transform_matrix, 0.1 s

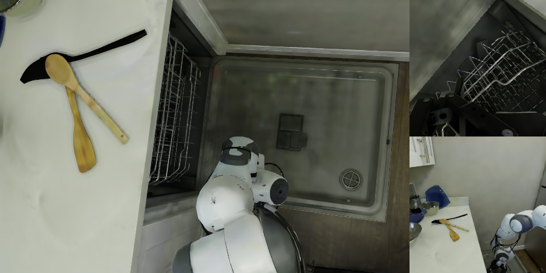R 450 289 -450, 14 62 -77, -60 67 44, 88. Camera 455 0 856, 8 25 -96, 3 -97 -25
matrix: -0.789 -0.599 0.139 0.450 -0.401 0.671 0.623 0.289 -0.467 0.436 -0.770 -0.450; gripper: 0.088

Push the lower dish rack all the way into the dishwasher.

done
